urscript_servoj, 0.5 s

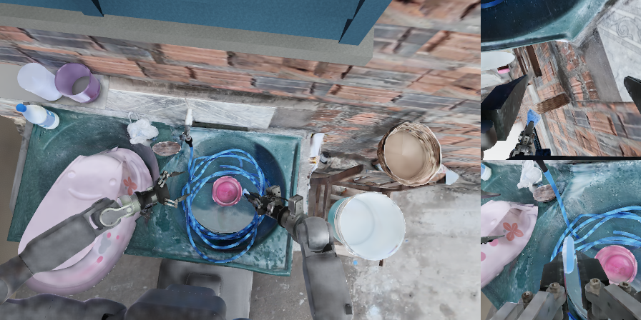R joints -66 -48 26 109 135 -32 -36, 457 -177 261, 32 68 -66, 49 -71 -50, 13. L joints 91 42 -48 -122 97 11 -11, 474 51 212, 46 -76 -45, 88 34 32, 84. Camera 418 -153 1349, 14 1 -99, 12 -99 0
servoj([-1.1583, -0.8302, 0.4457, 1.8973, 2.3536, -0.5531, -0.6314]) # right
rq_move(216) # right
servoj([1.5816, 0.7336, -0.8370, -2.1337, 1.6952, 0.1978, -0.1889]) # left
rq_move(13) # left

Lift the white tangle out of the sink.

servoj([-1.1617, -0.9797, 0.3716, 1.7190, 2.1821, -0.5857, -0.8205]) # right
rq_move(255) # right
servoj([1.5048, 0.7203, -0.7718, -2.0784, 1.5107, 0.0107, -0.2204]) # left
rq_move(14) # left
